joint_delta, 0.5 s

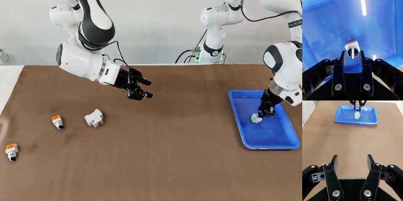R joints 9 8 13 -112 63 122 -107, 536 -13 252, -5 82 -57, 100 7 1, 62. L joints 5 7 1 -125 0 132 -64, 539 511 84, 0 0 -100, 96 -26 0, 37. Camera 1052 -30 880, -59 3 -80, 3 100 2

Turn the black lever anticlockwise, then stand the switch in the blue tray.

R500500500500500500500501 L500445501546502400499499
